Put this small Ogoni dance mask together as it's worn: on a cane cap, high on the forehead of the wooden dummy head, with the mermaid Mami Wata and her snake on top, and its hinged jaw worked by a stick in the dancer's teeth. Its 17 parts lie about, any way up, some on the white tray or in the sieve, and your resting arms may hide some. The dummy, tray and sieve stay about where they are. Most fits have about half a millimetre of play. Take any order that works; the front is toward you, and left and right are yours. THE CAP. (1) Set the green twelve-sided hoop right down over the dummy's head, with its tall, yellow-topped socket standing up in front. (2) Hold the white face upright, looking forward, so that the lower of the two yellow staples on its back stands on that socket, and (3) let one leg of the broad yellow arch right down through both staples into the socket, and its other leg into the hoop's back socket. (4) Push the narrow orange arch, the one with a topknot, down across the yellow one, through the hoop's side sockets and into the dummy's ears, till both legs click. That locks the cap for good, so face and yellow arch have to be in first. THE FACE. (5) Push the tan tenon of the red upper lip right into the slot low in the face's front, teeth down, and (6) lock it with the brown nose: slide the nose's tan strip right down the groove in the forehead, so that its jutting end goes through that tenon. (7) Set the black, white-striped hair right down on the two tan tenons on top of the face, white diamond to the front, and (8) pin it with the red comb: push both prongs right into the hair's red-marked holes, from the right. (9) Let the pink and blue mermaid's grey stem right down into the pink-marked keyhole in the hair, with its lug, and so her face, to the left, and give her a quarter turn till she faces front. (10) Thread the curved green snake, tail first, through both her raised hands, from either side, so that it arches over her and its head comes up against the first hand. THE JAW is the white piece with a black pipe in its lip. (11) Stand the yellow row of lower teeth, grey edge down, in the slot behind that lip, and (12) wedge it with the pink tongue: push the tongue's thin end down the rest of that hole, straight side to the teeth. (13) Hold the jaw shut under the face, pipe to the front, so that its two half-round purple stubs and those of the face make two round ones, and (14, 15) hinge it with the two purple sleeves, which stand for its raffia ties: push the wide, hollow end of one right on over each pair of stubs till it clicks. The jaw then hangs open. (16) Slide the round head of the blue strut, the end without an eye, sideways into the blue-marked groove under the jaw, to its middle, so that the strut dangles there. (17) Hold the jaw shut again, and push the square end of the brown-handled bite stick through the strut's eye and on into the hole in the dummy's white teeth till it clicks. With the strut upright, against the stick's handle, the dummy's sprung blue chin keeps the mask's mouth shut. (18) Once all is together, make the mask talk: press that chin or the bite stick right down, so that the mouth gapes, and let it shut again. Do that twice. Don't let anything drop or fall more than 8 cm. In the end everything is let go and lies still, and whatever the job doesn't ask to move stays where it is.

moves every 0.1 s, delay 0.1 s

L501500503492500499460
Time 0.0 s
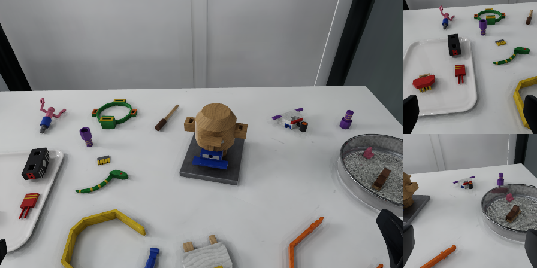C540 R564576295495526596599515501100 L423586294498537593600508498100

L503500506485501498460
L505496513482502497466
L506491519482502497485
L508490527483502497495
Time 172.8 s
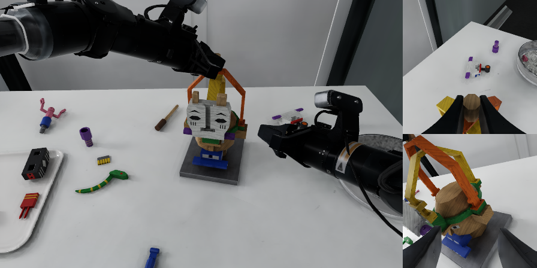C540 R530580343444528578578547540050 L510557366577541548551503414014

L500518502
L500519502498500502490
L500519502498500503490
L501519502498500503490
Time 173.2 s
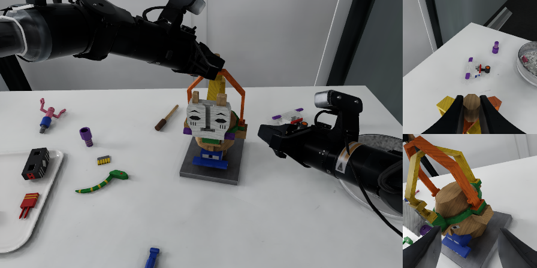C540 R530580343444528578578547540050 L509557366578541548552503414014

L501518502498500503490
L501519502498500503490
L501518502498500503490
L501519502498500503490
L500517502498499502490
L500517502498499502490
L500514502498499503490
L500511502498499503490
L500508501498499502490
L501505501
L500508501
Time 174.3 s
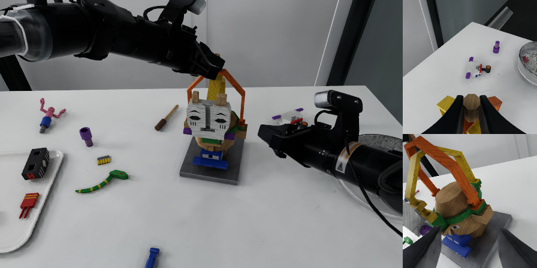C540 R530580343444528578578547540050 L510557366577541548552502415014

L500511501
L500513500
L500514500
L500516500
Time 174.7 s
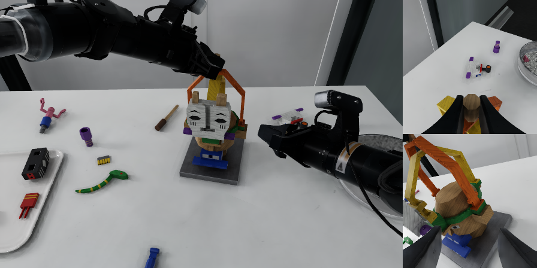C540 R530580343444528578578547540050 L510557366577541549552503415014

L500518500
L500518500
L499515500
L499512500
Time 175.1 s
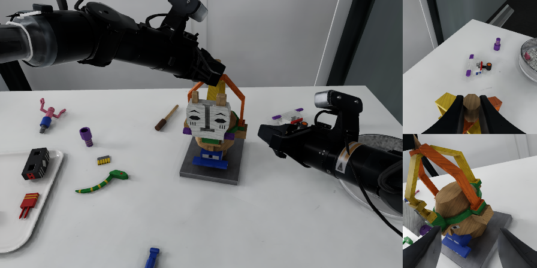C540 R530580343444528578578547540050 L510560366577542549552503415014

L499512500
L499512499
L499512499
L499512499
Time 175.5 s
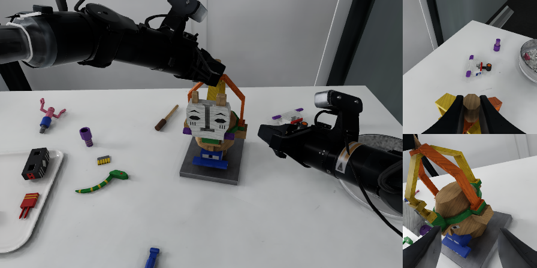C540 R530580343444528578578547540050 L510560366577541549552503415014

L499512500
L499512500
L499512499
L499512499
R507501507502500496484 L499504500499500501517
R514503513503500492484 L499497500500500500517
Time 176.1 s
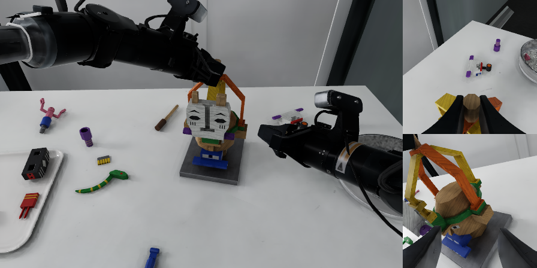C540 R530580343444528578579547540043 L510560366577541549552503415017

R522505522504500489492 L494497496500500501512
R527508527504501488500 L490491491
R523508523503501490500 L490492490500501500500
R523511524502501490500 L487484489500501499500
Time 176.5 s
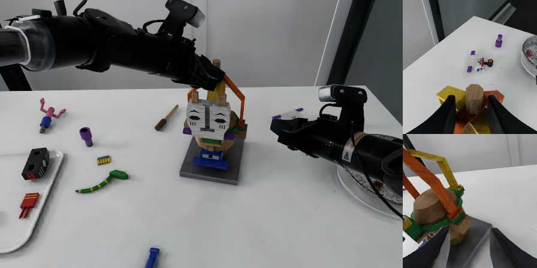C540 R537582351447530579583536542035 L508562365576543549553504415029

R525513527501501490500 L483476487499500497500
R525513528501501490500 L483473486499500497500
R525516527500501491500 L479470478496499495500
R525517526500501491500 L475471471492498494500
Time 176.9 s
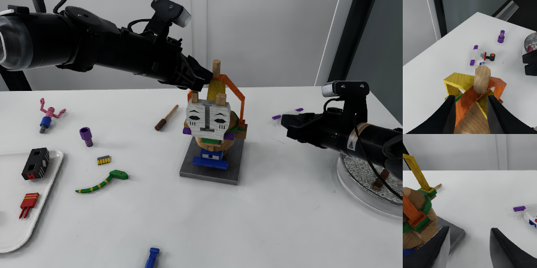C540 R544586359450533580586528542035 L502561363574544550556501417029

R525518526500501491500 L472475467489497493500
R526520526499500491500 L471484468489495494500
R526521525499500491500 L471494469488493495500
R526522523498500491500 L472499471489493496500
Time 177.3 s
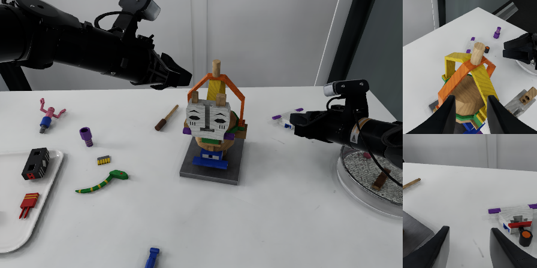C540 R553593369454537580589519542035 L491559353573548549562485423029

R524522520498500491500 L474503475490493497521
R522520517498500491500 L478504479491493498521
R519517513498500492500 L482503483493494498510
R516514510498500493500 L486500486495496498500
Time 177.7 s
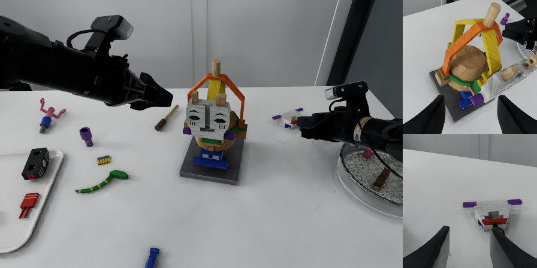C540 R559599375456542580590512543035 L483565347569553549568476431049

R512511507498500495500 L490495489497497498500
R510509505498499495500 L493493492498498498500
R508508503498499495500 L495492493499498498500
R508508503498499496500 L495492494499499498500
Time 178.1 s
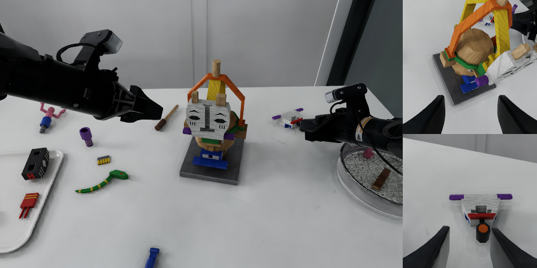C540 R563604377458546578589507545035 L479569344566557549572471437049

R507507502498500496500 L496491494499499498500
R507507502498500496500 L496491495500499498500
R507507502498500496500 L497491495500499498500
R507506502498500496500 L497491495500499498500
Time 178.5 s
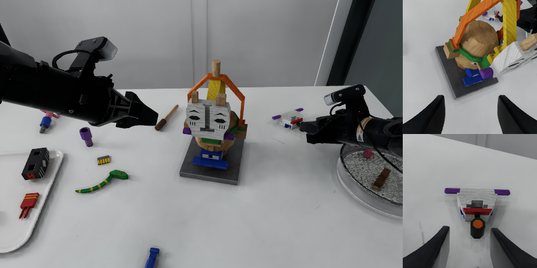C540 R564606378458549577589504546035 L477571343565559548573469440049

R506504501 L499488497
R505502501 L501485498
R504501501 L502484499502500498500
R503501501 L502484499503500498500
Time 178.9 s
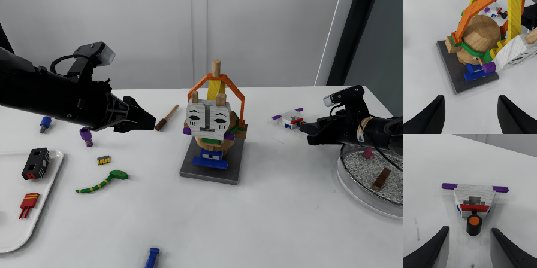C540 R565607378459550576588502547035 L476572342564560548574468441049

R503501500 L502484499503501498500
R503501500 L502484499503501498500
R503501500 L502486499502501498500
L502490500
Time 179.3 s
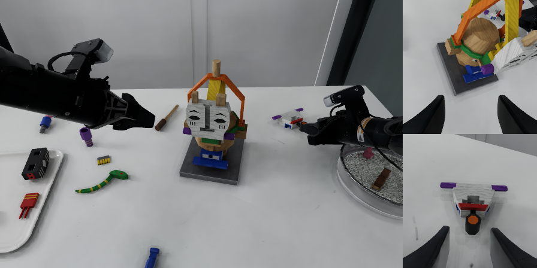C540 R565607378459551576589502546035 L476570342564558550574468441049

L501493500
L501496500
hold
hold
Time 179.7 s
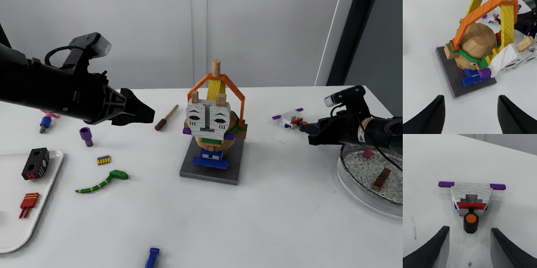C540 R566607378460551576589502546035 L476568342565557550574468440049

hold
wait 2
R497504507501501501500
R494507513
R493508514
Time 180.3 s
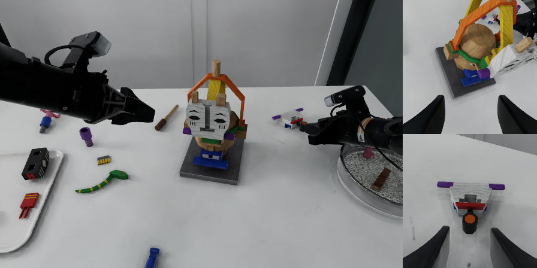C540 R566608379460551576589502545035 L476568342565557550574468440049

R492507513
R492506511
R493505510
R493505509
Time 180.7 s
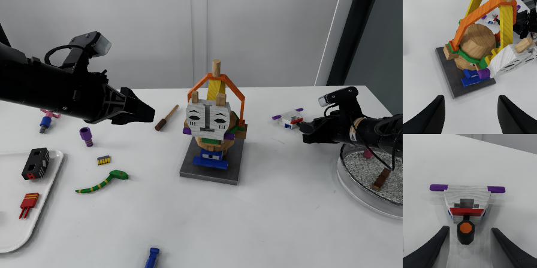C540 R564610383460550577590503544035 L476568342565557550574468440049

R494504509
R494503508
R494503507
R494503506
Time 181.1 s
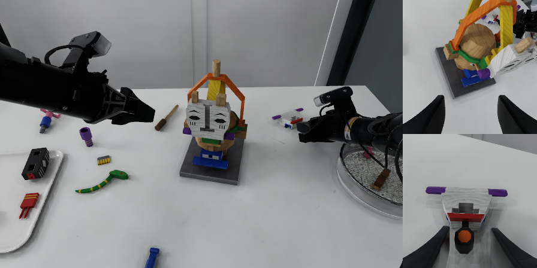C540 R564612386461550577589502545035 L476568342565557550574468440049

R495502504
R496501502
R497500502
R497500501
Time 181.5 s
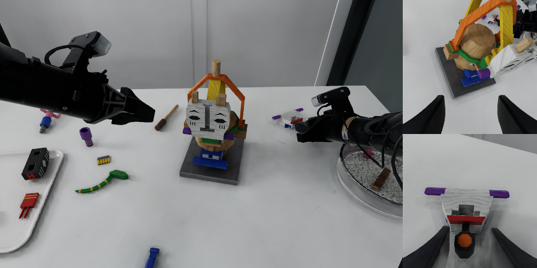C540 R563612387461550577589502545035 L476568342565557550574468440049

R497500501
R498500501
hold
hold
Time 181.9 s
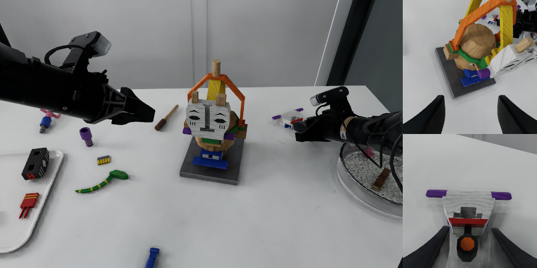C540 R562612387460550577589502545035 L476568342565557550574468440049

R500501500500500500466
R500500500500500500466
R500500500500500500481
R500500500500500500484
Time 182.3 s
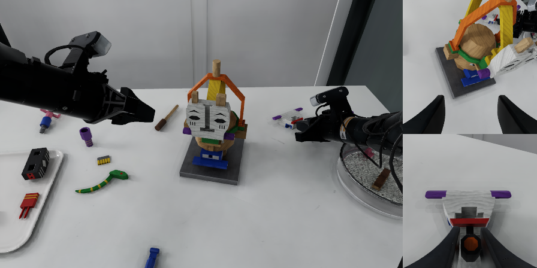C540 R562612387460550577590502544017 L476568342565557550574468440049

R500500500500500500484
R500500500500500500484
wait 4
R500489499500503499490
R500479497499506497490
R498472490495512495490
R497468485493517493490
